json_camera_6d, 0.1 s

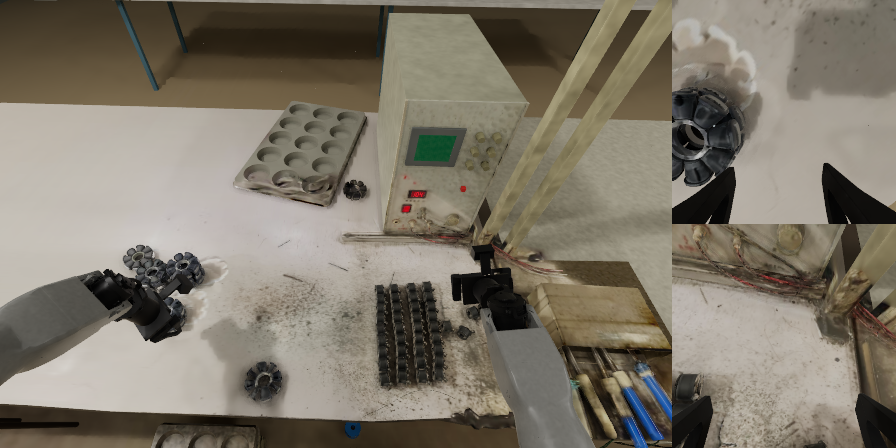R 349 131 844, 9 -21 97, 99 -13 -12, 89. L -394 239 791, 14 53 84, 71 54 -45, 54. Base. Camera 841, 0 -65 -76
{"right": {"position": [0.349, 0.131, 0.844], "rotation": [-0.147, -0.970, -0.194, 0.985, -0.126, -0.117], "gripper": 0.089}, "left": {"position": [-0.394, 0.239, 0.791], "rotation": [0.691, -0.657, 0.299, 0.709, 0.539, -0.454], "gripper": 0.054}, "base": [0.000, 0.000, 0.000]}

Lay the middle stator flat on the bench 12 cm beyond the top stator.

{"right": {"position": [0.350, 0.131, 0.844], "rotation": [-0.148, -0.970, -0.194, 0.985, -0.127, -0.117], "gripper": 0.089}, "left": {"position": [-0.412, 0.233, 0.797], "rotation": [0.676, -0.667, 0.312, 0.724, 0.526, -0.446], "gripper": 0.055}, "base": [0.000, 0.000, 0.000]}
